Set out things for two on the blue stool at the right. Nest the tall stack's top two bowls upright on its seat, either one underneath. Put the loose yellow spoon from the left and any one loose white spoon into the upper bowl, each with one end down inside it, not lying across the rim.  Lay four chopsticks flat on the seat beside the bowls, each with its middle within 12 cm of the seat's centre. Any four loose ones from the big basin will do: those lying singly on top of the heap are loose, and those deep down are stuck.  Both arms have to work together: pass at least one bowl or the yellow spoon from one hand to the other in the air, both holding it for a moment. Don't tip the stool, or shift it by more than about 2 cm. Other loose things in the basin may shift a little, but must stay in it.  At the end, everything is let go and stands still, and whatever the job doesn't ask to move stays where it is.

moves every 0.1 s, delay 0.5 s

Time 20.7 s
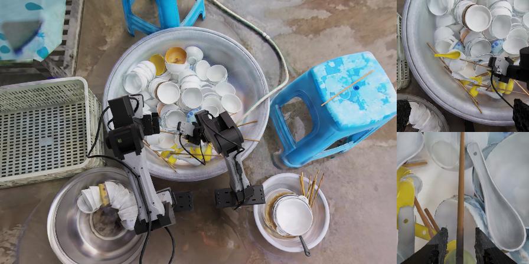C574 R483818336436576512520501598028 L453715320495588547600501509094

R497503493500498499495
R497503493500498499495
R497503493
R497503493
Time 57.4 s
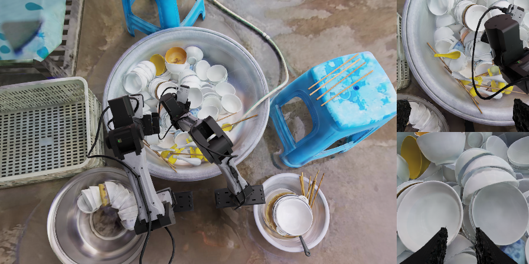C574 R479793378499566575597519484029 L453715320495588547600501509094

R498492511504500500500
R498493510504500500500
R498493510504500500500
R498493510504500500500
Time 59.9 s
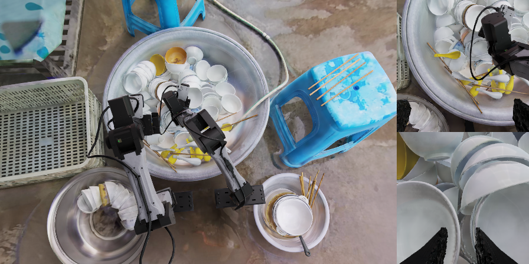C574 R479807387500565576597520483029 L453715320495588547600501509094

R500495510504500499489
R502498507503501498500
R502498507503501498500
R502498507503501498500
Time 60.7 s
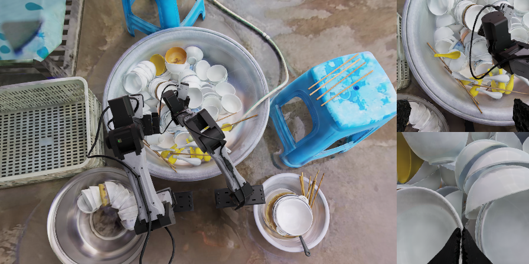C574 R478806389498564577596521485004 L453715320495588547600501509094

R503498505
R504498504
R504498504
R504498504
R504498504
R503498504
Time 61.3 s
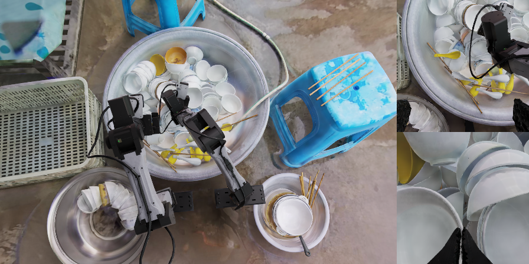C574 R478806389498563577597521485004 L453715320495588547600501509094

R503498504
R503498504
R503498504
R503498504
R505489501
R506479499
R509463494
R512448490
R520429486
R524414487502503501497
R537407489504506502497
R550407490504508503497
R562414487503510502497
R567422485502510501497
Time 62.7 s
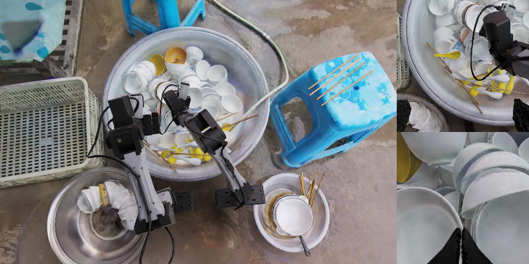C574 R481802387500565576597518485004 L453715320495588547600501509094

R566425483501509500497
R564427480501508500497
R562426479501508501497 L501511508501498499494
R562427478501507502497 L502522515501495499494
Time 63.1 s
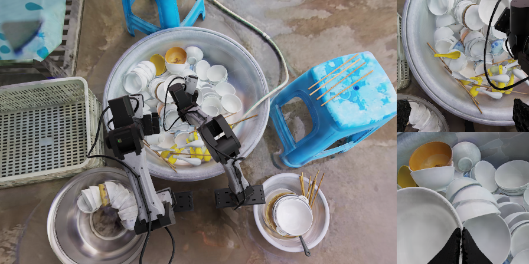C574 R492780386503562579596520480004 L453715320495588547600501509094

R560428478500507502497 L503540528502491498486
R557425480501506503497 L503548539505488498489
R553419482503504504497 L501555551509483498480
R551415481504504504497 L499559559511480498485
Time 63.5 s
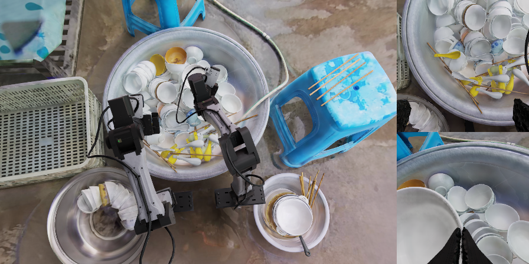C574 R515758385514559579592520468004 L453715320495588547600501509093

R552416478504504504497 L498562566512479497479
R552419476504503504497 L497565570512478497486
R554426471504504504497 L498565571513477497479
R555431467503504504497 L499564571514477497486
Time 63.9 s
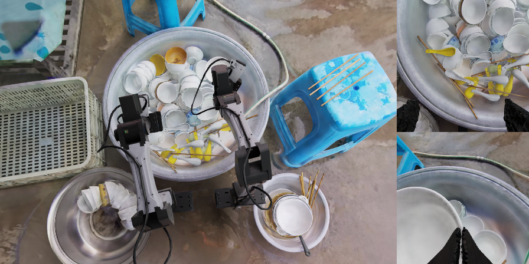C574 R538742382527560575587518455004 L456731326496591542599498514075

R556437463504505504497 L497562569514479498484
R556441461504506504497 L495561566514480498491
R557452459504506503497 L492554559512484499491
R556460458504507503497 L491549553511487500500
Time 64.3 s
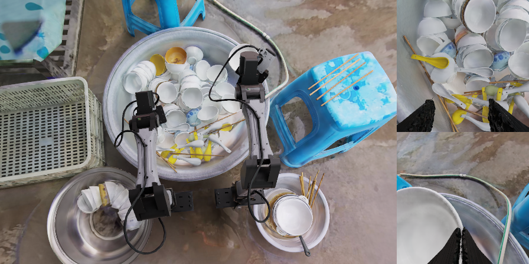C574 R561721380536558573581519445004 L458755341493590542595494530047

R556472459504507503497 L491537546510491501500
R556478460504507503497 L490527545510494502500
R556482463504507502497 L491515539510496502500
R557482465505507502497 L491511532508496502500
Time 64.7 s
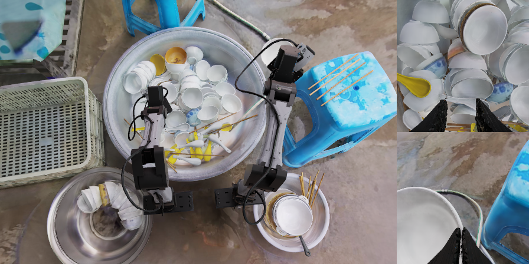C574 R588704371547556568572521434004 L459779358488589545588489545027

R557481466506507501497 L493505521506497502500
R557479467507507501497 L494501515505497502500
R552484468505506502497 L494499510504497502500
R547490469504506503497 L494499509503497502500
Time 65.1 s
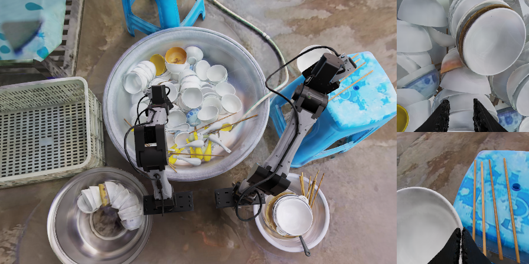C574 R614698356559556559558521422004 L458795368486588546585486551024

R528507473501504508497 L494500507502497502500
R512521476498502512497 L495500507502497502500
R497526483497499514497 L494501506502497502500
R491524488498498513497 L494500507502497502500
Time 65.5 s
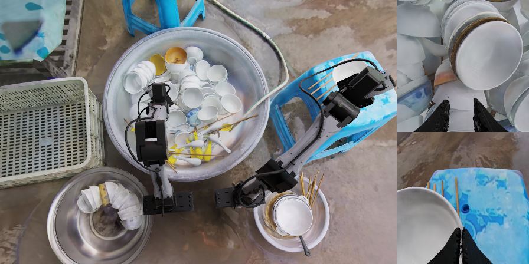C574 R640697341568556547543521412004 L457797373486586550585484550024

R489515493500498510497 L494500507502497502500
R488509495501498508497 L495500507502497502500
R487504500502497506497 L495500507502497502500
R487501503503496505497 L494501506502497501500
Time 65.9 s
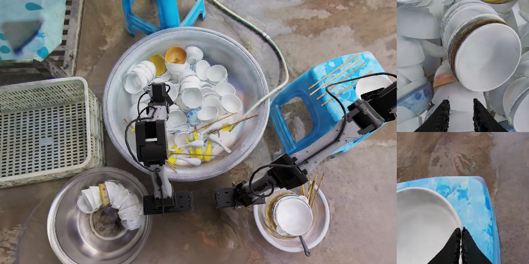C574 R656704329569563535530519407004 L457797373486585550585484550024

R487499505504496504497 L494501506502497501500
R487496506504496504497 L494500507502497501500
R487496506504496503497 L496500507502497501500
R486495506505496503497 L496501507502497501500
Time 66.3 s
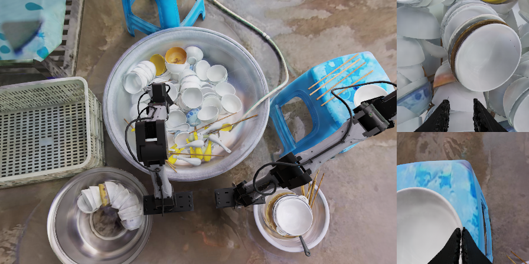C574 R657710324565570530526517405004 L457797373486585550585484550024

R486492506505496502497 L496501507502497502500
R486492506505496502497 L495501506502497502500
R486491506505496502497 L495501506502497502500
R486491506505496502497 L494501506502497502500
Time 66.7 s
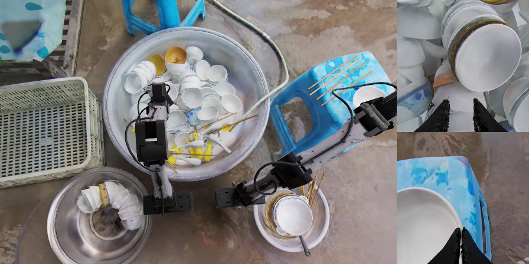C574 R657712324564572529525516405004 L457797373486585550585484550024

R486491506505496502497 L494501506502497501500
R487491506505496502497 L494501506502497501500
R486491506505496502497 L495501506502498501500
R487491505505496502497 L496501506501498501500
R488491505505497501497 L496501506502498502500
R488491504505497501497 L496501506502498502500
R489491504504497501497 L496501506501498501500
R489491504504497501497 L495501505501498501500
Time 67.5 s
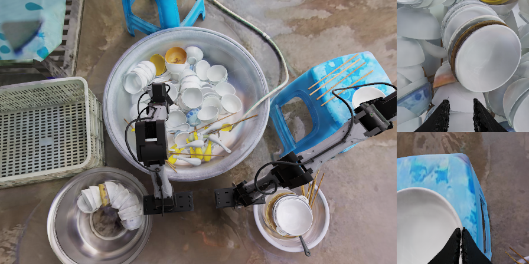C574 R657713324563572529525517405004 L457797373486585551585484551024

R489498504504498503497 L494509510
R488506505503498505497 L492517514
R488514505502498507497 L490525518500498500500
R488521506501498509497 L488529520
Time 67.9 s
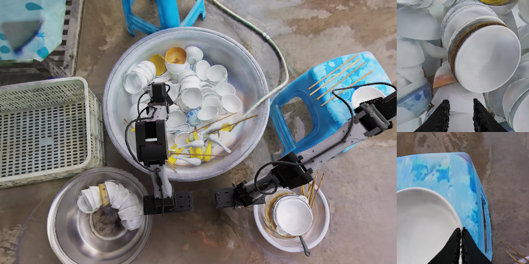C574 R657713324562572530526517405004 L457797374486585551585484551024

R489520507502498508497 L487524519
R489518507503499506497 L488518517
R490513507503499505497 L490513515
R491504508505499503497 L491511515
R492502507504498502497 L492508512
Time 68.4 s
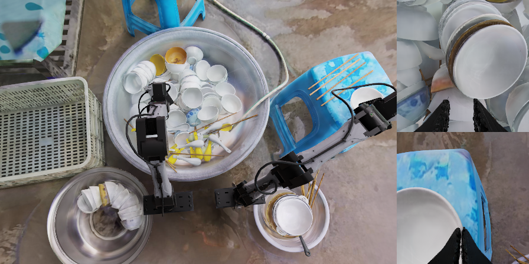C574 R656715324561574529526516405004 L457802376486586549585485551024

R492502507504499502497 L493506508
R491502507504498502497 L494504506
R490502507503498503497 L495503506
R490502506503499503497 L495504506
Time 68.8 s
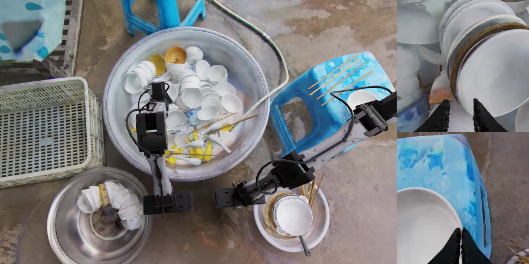C574 R656720324558577528525516404004 L455808380485586549584485552024

R490501506503498503497 L495504506
R490502506503499503497 L495504505
R490501506503499503497 L495504505
R490501506503498503497 L495504505
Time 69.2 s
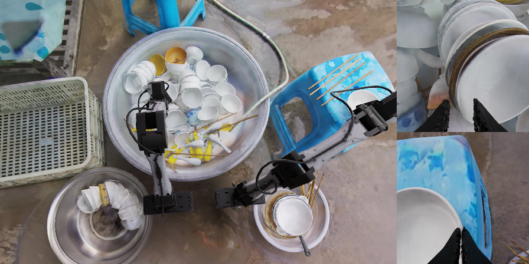C574 R656720324558576528525517405004 L454809381485586549584485552024

R490501505503499503497 L495504505
R490501505503499503497 L495504505
R490501506503498503497 L495504504
R490501506503498503497 L496503504
R490502506503498503497 L496502504
R490501506503498503497 L496503504
R490501506503498503497 L496503504
R490501506503498503497 L496503504
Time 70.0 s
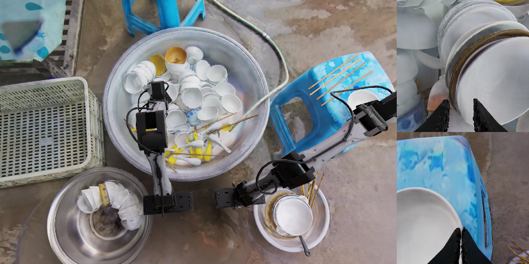C574 R656720324558576528525517405004 L454809381485585550584484553024

R489502507503498503497 L496503503
R489502507503498503497 L496503503
R490501505503499503497 L497502502
R490502505503499503497 L498501502
R490501505503498502497 L499501502
R490501505503498502497 L499501502
R491501505503498502497 L499501502
R491501505502498503497 L499501502
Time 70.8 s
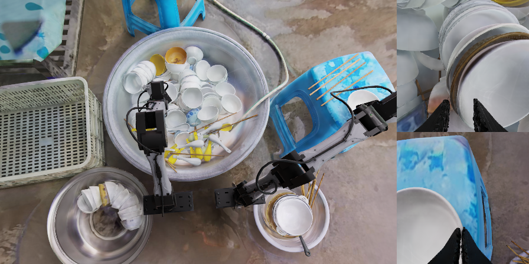C574 R656720324558576528524517405004 L453809381485585550583484553024

R490501505502498503497 L499501502
R490501505502498503497
R491501505502498503497
R491501505502498503497
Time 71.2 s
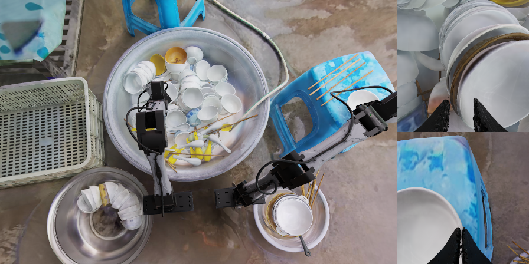C574 R656720324558576529524517405004 L453809382484585550583484553024

R491501505502498503497
R491501505502498503523 L499501500500500499476
R491501505502498503523 L499501500500500499476
R491501505502498502516 L499500500500500500493
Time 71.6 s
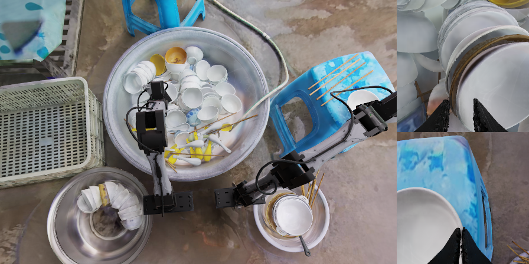C574 R656720324558576529524517405004 L453810382484585550584484553024

R492501503 L500500499
R493501501
R494498501
R495496501
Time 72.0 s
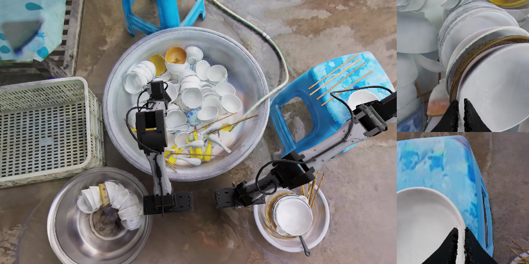C574 R656720324558576529524518405017 L453810382485585551584484553006

R495496501
R495495501
R495495501
R495495501
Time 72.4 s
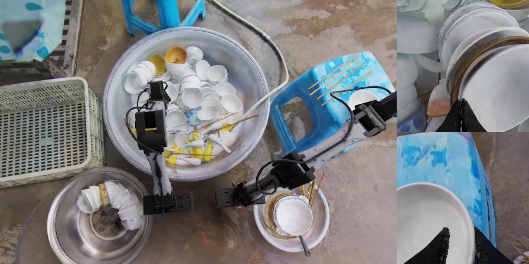C574 R655721325556577531525520405025 L453810382485585551583484552003

R495495501
R495495500
R495495500
R496495499
R497494498
R497494498
R497494498
R497494498
R498494499
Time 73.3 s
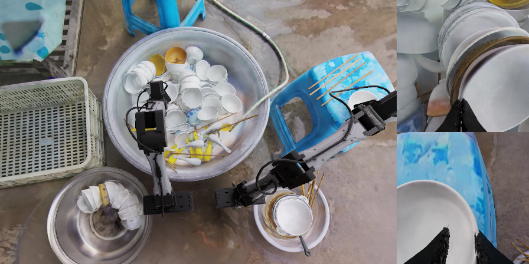C574 R655722326555577531525520405025 L453810382485585551584484552003

R498494499
R498494499
R499493499
R495485496502500497500 L504492496
R492476493503500495500 L508483492
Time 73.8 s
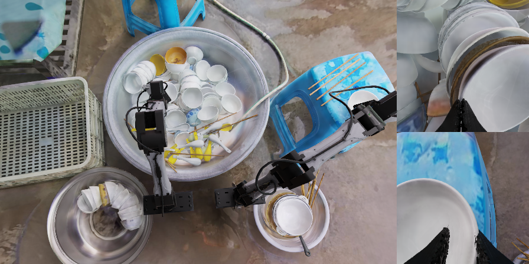C574 R655722326555578531525520405025 L453810382485585551584484552003

R484459489505500492500 L512470487
R478445487506499489500 L517457483
R461447498507492489500 L524443481498501499498
R445455511507484491500 L527434481499501498498
R431476529505476494500 L532420482499503496498
R428488542504470495500 L538412480497504494498
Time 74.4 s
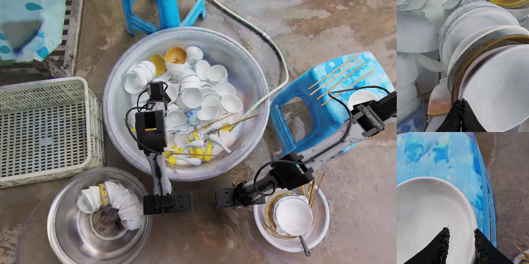C574 R653720325556576531526520405025 L453809381485585551583483552003

R428497548504468496500 L544408476494506491498
R429497550504468495500 L549405476493508489498
R429494549505468495506 L551404473492509488498
R428491548506468494506 L552405467490509487498
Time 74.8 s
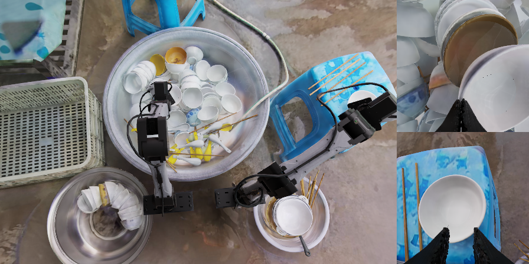C574 R640704325561568542535525410025 L460798375487587548586486549003

R428490547507468494505 L555412463488510487498
R428492546507468494500 L557418459487511487498
R425497538507467494500 L561438461486512487498
R423502531508466495500 L563458464485513488498
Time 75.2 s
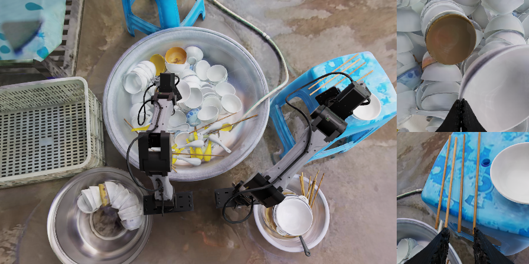C574 R614704340544566561562527426026 L472774370495589545589484542003

R421511514508466495500 L557486471484511490498
R421514502510467496500 L551506477483509492498
R426517490510469496500 L538512481485506494498
R431517485511470497500 L529505486490504494498
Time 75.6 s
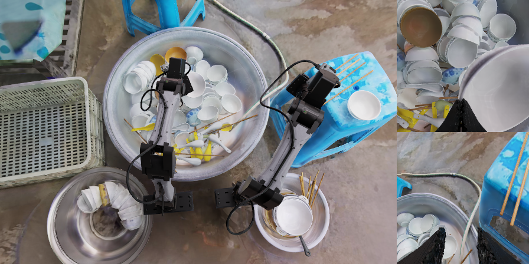C574 R589704355521563575584528453032 L488748366508591540593478531003

R442518492512475497500 L518495489494501495498
R451522499511479497500 L512488492497500495498
R465522510510485497500 L509488493498499495498
R477520517509491498500 L508490493498499496498
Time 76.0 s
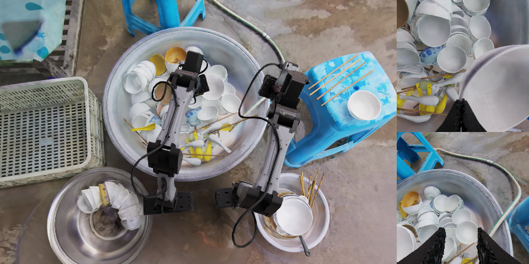C574 R559715358491561579595529488032 L506745361519595525595476519003

R488511520509495498500 L508491493497499496498
R493507521508497498500 L508491493497499496498
R498503518506499498500 L508491493497499496498
R500503513504499499500 L507491493498499496498
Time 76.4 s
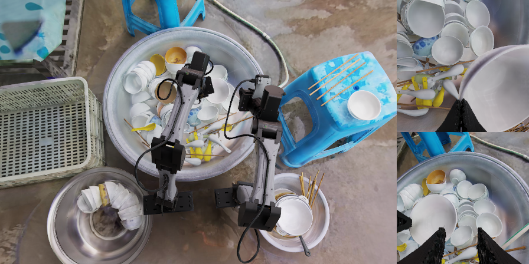C574 R543724354474558577595529509032 L508746360520595522595475517003

R501502509 L507491493498499496498
R502503508 L507492493498499496498
R502504507 L506492494498498497498
R502504506 L506492494498498497498
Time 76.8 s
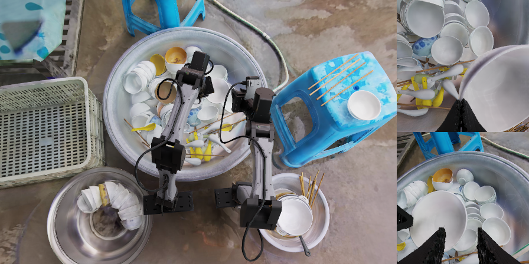C574 R538729357470554579595528517032 L509746360521595522595475517003

R502505506 L506492494498499497498
R501505506 L505492495499499497498
R502505506 L505493495499499497498
R502505506 L505493495499499497498
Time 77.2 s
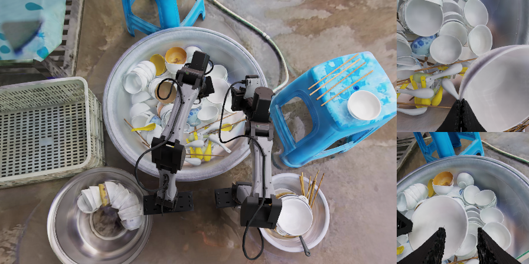C574 R537729358470552580595527518032 L509745359522595522595474518003

R502505506 L505493495499499497498
R502505506 L505493495499499497498
R501505506 L505493495
R501504504 L504493495
R501502503 L503494496
R501501502 L502493498
R501501501 L501493499
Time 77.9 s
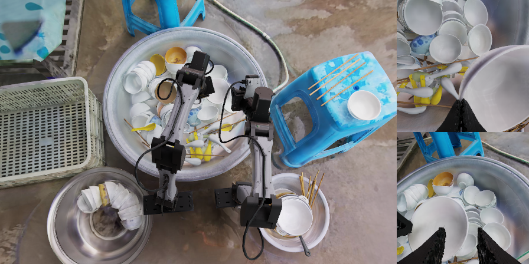C574 R537729358470552580595527518032 L509745359522595521595474518003

R501501501 L501493499
R501501501 L500494499
R501501501 L500495499
R501501501 L500495499
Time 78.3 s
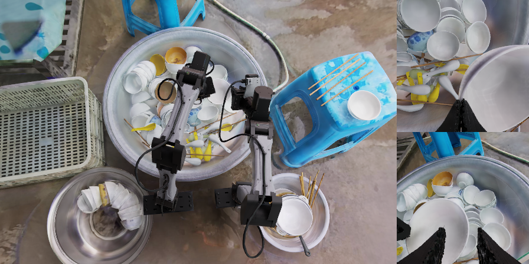C574 R538730359470552580595527518032 L510745358523595520594473519003

R501501501 L500495499
R501501501 L500495499
R501502501 L500495499
R501502501 L500495499
L500495499
L500495500
L500495500
L500495500
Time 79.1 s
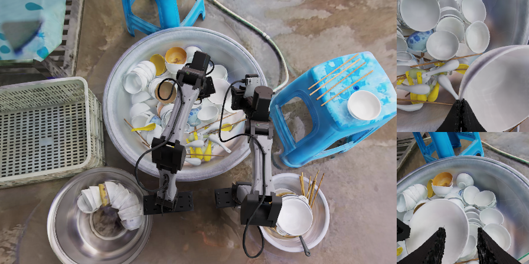C574 R538730359470552580595527518032 L510745358524595520594472519003

L500496500
L500497500
L500497500
L500497500
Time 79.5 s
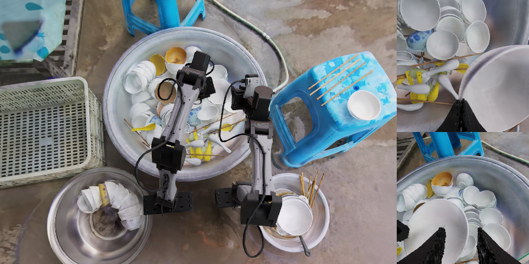C574 R538730359470552580595527518032 L510744358524595520594472519003

L500497500
L500497500
L500497500
L500497500
L500497500
L500497500
R498507504 L500497500
R496514508 L500497500
R495524514500500502500 L500497500
R493527518 L500497500
R492523518501501503500 L500497500
R492515518503501503500 L500497500
R494507516504501502500 L500498500
